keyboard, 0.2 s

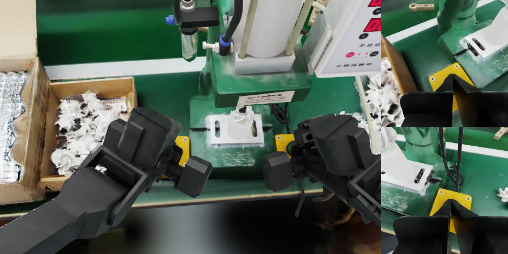R 202 604 263, -21 71 67, 95 -1 31, 0. L -31 603 261, 32 72 62, 89 0 -46, 0. Camera 676, 1 90 45, 100 -1 0

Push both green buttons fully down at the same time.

R> r1 L> r1
